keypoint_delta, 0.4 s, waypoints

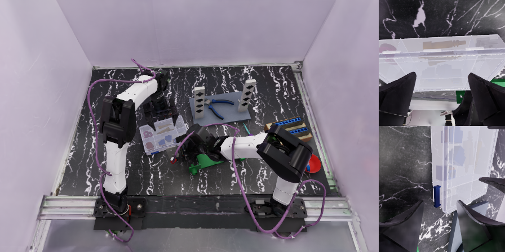R -34 898 453, -63 68 38, -25 -64 73, 53. L -134 885 534, 4 99 -11, 96 -1 28, 82. Camera 939, -2 86 51, 100 2 0

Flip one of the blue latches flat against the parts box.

R496497500495499498496492505 L499504498503501500494500498
